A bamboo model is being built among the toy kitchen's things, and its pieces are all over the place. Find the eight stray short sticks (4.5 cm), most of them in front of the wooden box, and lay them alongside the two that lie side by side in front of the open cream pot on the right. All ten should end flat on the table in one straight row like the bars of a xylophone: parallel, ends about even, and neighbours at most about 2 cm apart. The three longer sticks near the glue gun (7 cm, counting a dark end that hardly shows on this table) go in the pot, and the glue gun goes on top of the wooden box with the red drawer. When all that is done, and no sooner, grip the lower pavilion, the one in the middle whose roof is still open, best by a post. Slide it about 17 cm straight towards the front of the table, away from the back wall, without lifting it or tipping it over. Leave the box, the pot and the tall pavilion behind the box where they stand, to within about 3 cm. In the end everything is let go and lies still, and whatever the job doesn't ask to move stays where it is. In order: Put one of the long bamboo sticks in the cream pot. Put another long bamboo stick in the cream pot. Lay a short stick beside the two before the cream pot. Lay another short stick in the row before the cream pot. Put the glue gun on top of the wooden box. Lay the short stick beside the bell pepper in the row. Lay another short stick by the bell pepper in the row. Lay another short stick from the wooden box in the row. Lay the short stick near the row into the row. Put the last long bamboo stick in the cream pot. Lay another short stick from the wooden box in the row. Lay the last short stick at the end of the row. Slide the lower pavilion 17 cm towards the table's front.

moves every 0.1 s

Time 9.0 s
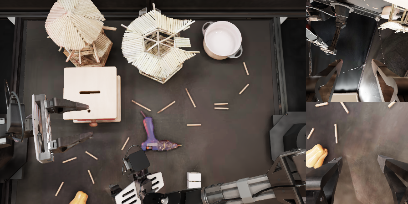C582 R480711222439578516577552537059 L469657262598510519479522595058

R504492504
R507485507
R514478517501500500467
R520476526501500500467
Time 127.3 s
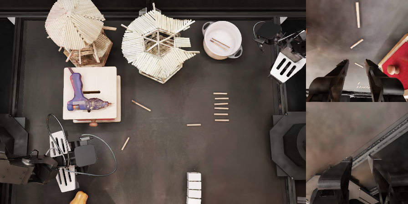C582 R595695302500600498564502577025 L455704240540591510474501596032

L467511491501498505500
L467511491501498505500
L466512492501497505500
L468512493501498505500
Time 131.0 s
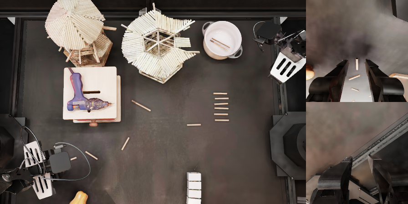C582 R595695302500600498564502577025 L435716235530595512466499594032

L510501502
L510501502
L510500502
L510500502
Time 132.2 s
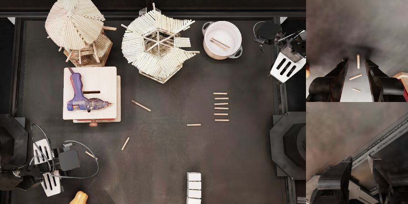C582 R595695302500600498564502577025 L440718236531594511468500595032

L500500500
hold
L500499500
L500498499
hold
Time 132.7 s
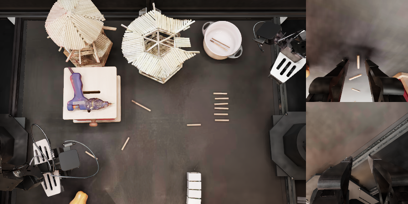C582 R595695302500600498564502577025 L440718236531594511467499595032

hold
hold
L501500500
L501500499499500499469
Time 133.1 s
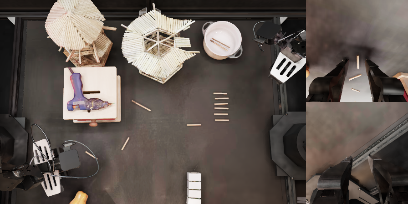C582 R595695302500600498564502577025 L440718236531595511467499594025

L501500500500500499469
L500500500500500499482
hold
hold
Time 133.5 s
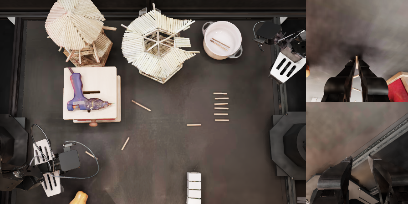C582 R595695302500600498564502577025 L440718236531594511468499595003

hold
L499495500
L498489501
L499479501
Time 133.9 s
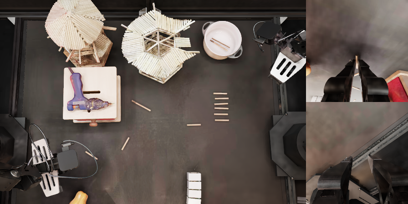C582 R595695302500600498564502577025 L439715236531594511468499595003

L501471500
L503477498
L503488498
L503495498
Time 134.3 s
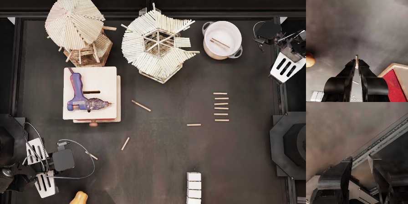C582 R595695302500600498564502577025 L438710236531594512467499594003

L504497498
L504497498
L504497498
L503498499
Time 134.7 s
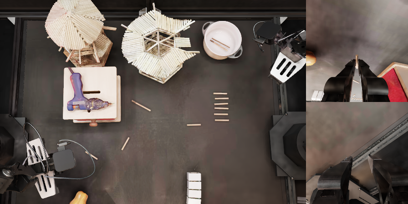C582 R595695302500600498564502577025 L439709236531594511467499594003

hold
hold
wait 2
L509492502
L518484504
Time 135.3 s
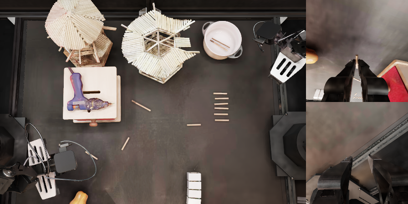C582 R595695302500600498564502577025 L441707236532594511469500595003

L529484508
L535488510500499500498
L537492511
L539494510500500499498
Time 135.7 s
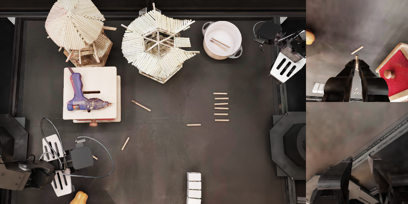C582 R595695302500600498564502577025 L453703239532594511470499595003

L541496510
L542496510500501498498
L528497508
L528498508500500498498
